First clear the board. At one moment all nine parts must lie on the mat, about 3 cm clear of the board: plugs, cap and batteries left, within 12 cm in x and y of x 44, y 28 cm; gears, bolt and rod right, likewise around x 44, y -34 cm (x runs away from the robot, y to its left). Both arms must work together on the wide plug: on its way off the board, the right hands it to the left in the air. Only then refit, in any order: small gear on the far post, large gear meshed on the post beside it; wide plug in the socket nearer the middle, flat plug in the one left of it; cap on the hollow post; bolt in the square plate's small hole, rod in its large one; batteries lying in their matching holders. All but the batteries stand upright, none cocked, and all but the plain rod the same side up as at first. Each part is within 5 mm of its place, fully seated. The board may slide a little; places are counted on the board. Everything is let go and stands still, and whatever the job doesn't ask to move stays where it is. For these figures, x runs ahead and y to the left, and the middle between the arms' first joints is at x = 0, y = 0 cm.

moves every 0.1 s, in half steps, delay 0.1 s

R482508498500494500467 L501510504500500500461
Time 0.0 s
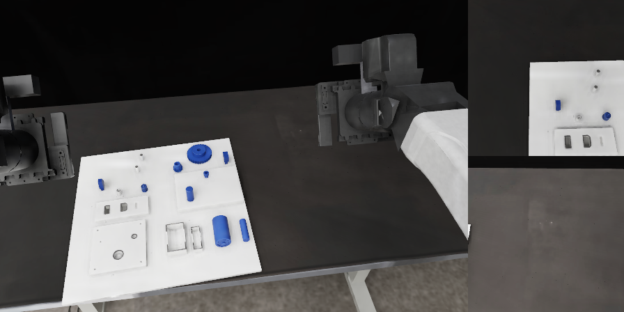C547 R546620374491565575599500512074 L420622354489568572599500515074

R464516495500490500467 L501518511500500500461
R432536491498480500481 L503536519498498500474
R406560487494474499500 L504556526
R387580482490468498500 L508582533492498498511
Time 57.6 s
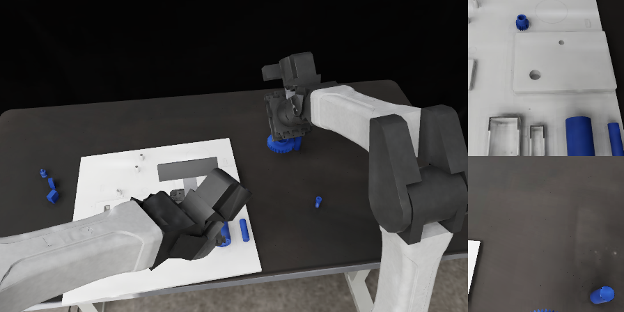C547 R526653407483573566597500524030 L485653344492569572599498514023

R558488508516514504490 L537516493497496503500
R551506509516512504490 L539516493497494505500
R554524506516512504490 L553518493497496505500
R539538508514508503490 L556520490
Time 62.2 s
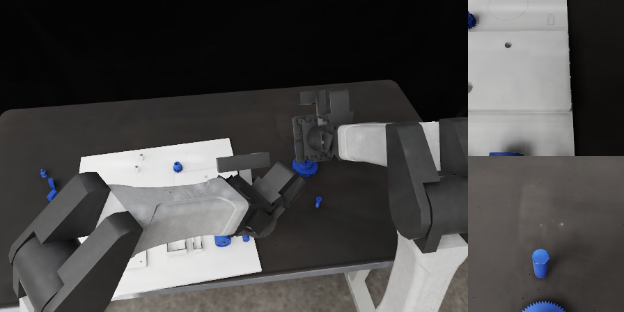C547 R542663403490567573599500514048 L502667359485570570598503518023

R500462461496494499500 L512528503497504495500
R497476462494492499500 L512526501497504495500
R499482463494492499500 L514520502498504493500
R497486464494492500500 L514516502498504493500
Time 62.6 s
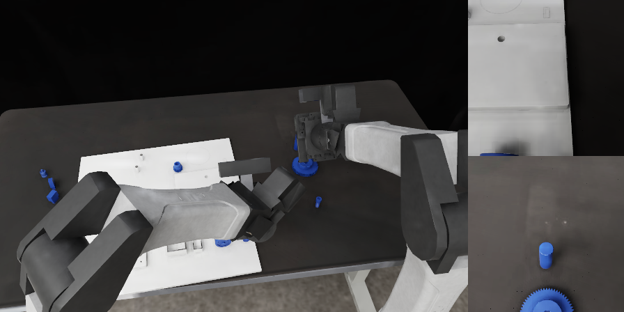C547 R542658399488568573599500517048 L502671359485570570598503517023

R498484467494492500500 L514516502498502493500
R497482470496492501500 L512516501498502493500
R497480472498492500500 L512516501498502493500
R495482472498492500500 L511516499498502493500
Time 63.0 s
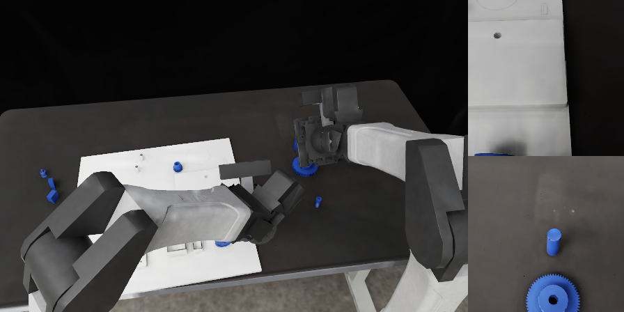C547 R541658395485570570598500521048 L503672359486570570599503517023

R497484479498494500500 L512510501500502494500
R498484485 L512508501500502494500
R499484489 L512506501498502493500
R500482492 L512506501497502495500
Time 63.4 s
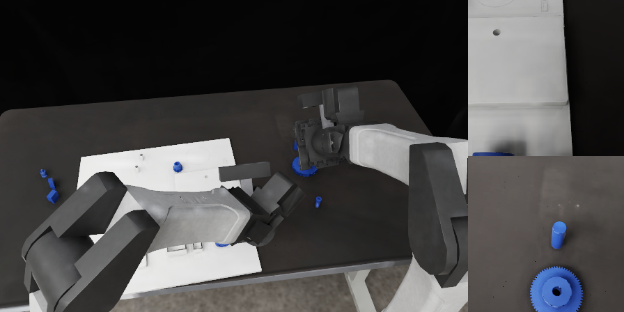C547 R541658393484571568597500523048 L503673359486570570599503517023

R500482494 L510506501
R500482494 L510504501
R499482496 L510500502
R500486498 L507496504
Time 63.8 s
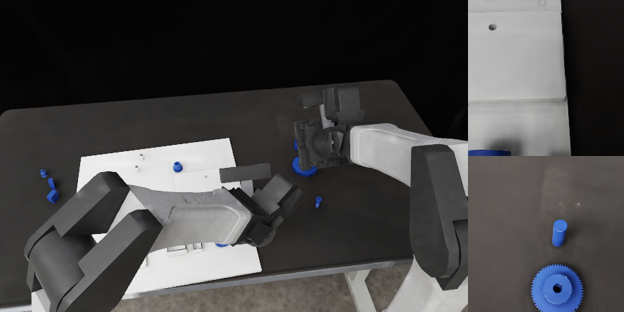C547 R541657392483571568597500524048 L503675359487571569599502516023

R500494500 L505494503
L503494503
L503494505
L503494505
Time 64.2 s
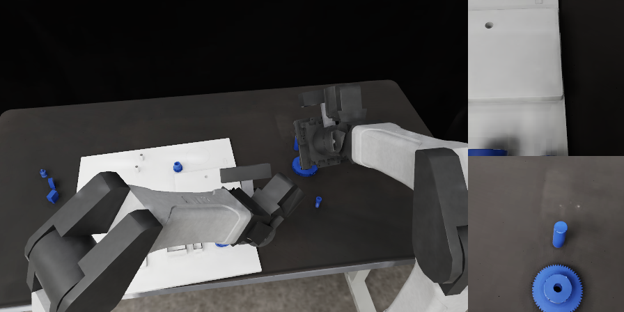C547 R541656392483571568597500524048 L504675359488571569599501515023

L503494503
L500496502
hold
hold
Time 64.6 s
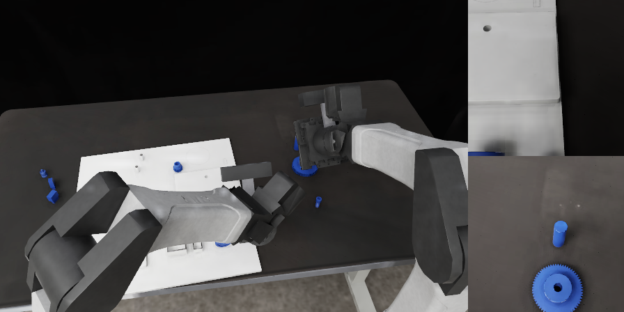C547 R541656391483571568597500524048 L504674359489571570599501515023

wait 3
L498500500500500500477
L498502500500500500477
L498502500500500500488
L498502500500500500489
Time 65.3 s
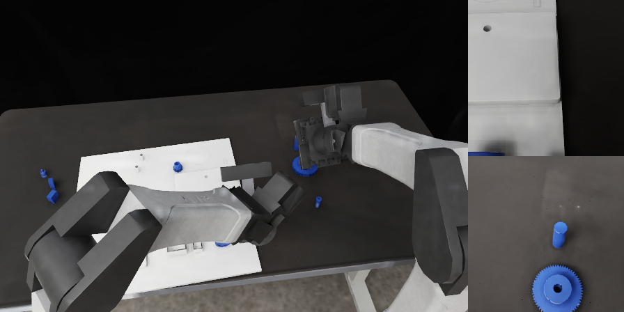C547 R541656392483571569597500524048 L504674359489571570599501515011

L498502500500500500489
L498502500500500500489
R500502500500500500486 L503472503503500497490
R500502500500500500486 L509442506506500493490
L512418509508500492490
R500502500500500500507 L502392509508500492490
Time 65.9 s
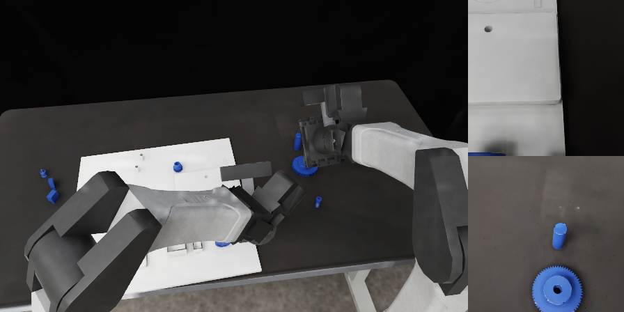C547 R541656392483571569597500524032 L504673359488571569599501516011

L492376506506500491490
L478380498
R485498502502498500500 L449416491500502502490
R471494507502494500500 L424454483496502507490
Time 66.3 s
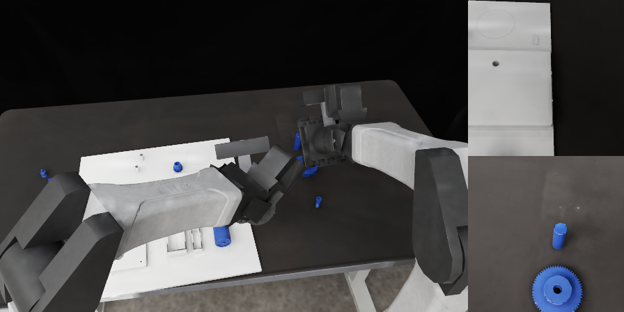C547 R541656392483571569597500524034 L504657362492568573598494517011

R458488510504492501500 L405484476493504511490
R462488511504494501500 L418500475491504510490
R451490506504492501500 L424500481494504507490
R439496503502492500500 L429494486499506504490
